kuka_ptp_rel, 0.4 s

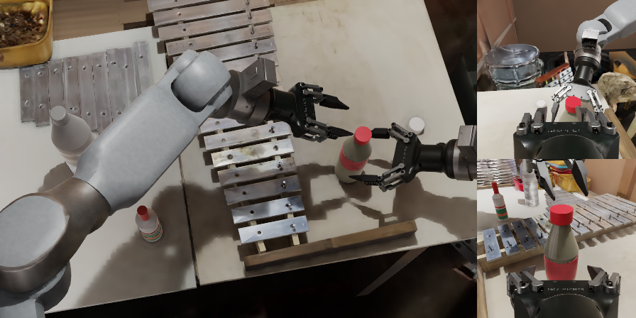R joints -18 30 -44 71 51 7 -48, 545 -243 95, 37 78 -51, 90 -43 0, 87. L joints -11 -78 67 -50 -63 5 52, 571 -211 209, -8 -86 -51, -100 9 0, 49. Camera 154 48 1153, 37 -6 -93, -16 -99 0

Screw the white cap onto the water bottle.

R: PTP_REL {A1 0.01, A2 -2.01, A3 0.26, A4 0.50, A5 0.64, A6 0.59, A7 -1.43}
R: GRIP(87.5)
L: PTP_REL {A1 0.34, A2 11.15, A3 -3.22, A4 -18.51, A5 -1.77, A6 8.10, A7 -13.27}
L: GRIP(101.1)
